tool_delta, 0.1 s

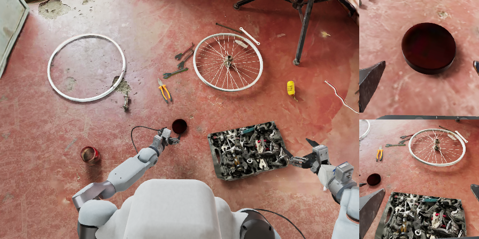R 460 907 229, -27 58 77, 93 -3 36, 101. L -26 1387 426, 43 60 67, 87 -9 -48, 101. Camera 1440, 1 94 34, 100 -1 0

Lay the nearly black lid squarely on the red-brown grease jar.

L500508511500500508500
